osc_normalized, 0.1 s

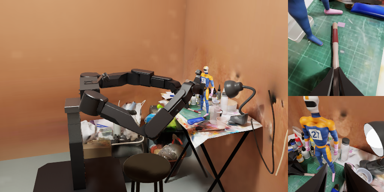R 779 -169 218, 78 58 -23, 60 -80 1, 30. L 754 14 21, 35 -59 -72, -86 -51 0, 8. Base. Camera 86 -1721 771, 19 92 -34, 98 -21 0

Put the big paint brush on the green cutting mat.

[0.000, 0.000, 0.000, 0.000, 0.000, 0.000, 0.36, 0.002, -0.002, -0.003, 0.000, 0.000, 0.000, 1.00, 0.000, 0.000, 0.000]
